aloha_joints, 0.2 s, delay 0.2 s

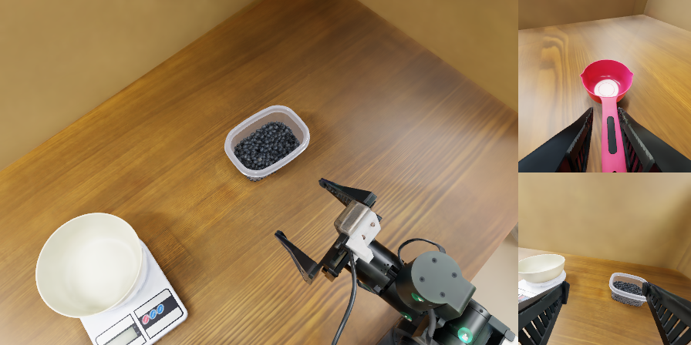R joints 7 1 1 -1 0 -6, 245 -222 205, 99 11 -1, 11 -99 11, 91. L joints -31 101 35 -40 -59 -107, 231 276 48, 33 80 -50, 92 -39 -2, 32. Camera 145 -44 745, 32 -29 -90, -68 -74 0
[-0.546, 1.760, 0.605, -0.691, -1.031, -1.872, 0.35, 0.114, 0.026, 0.019, -0.010, 0.003, -0.098, 0.99]

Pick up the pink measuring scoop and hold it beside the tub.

[-0.551, 1.754, 0.597, -0.687, -1.032, -1.872, 0.29, 0.114, 0.026, 0.019, -0.010, 0.003, -0.098, 0.99]
